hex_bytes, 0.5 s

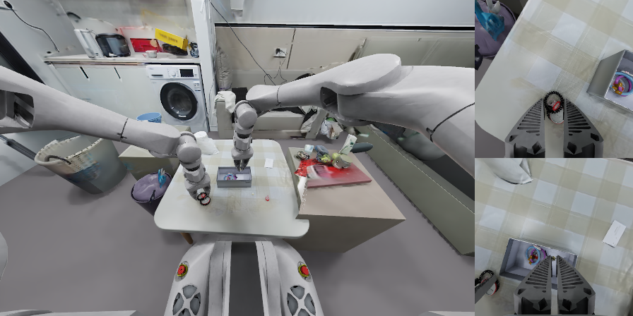R 18 528 515, -3 99 12, 97 0 25, 12. L -178 580 380, -6 99 12, 90 0 44, 50. Base. Camera 603, 0 66 75, 100 0 0

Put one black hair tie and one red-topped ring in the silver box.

7EB7E8A0B809817805ECE8008008057FA7F9803AAF800800800
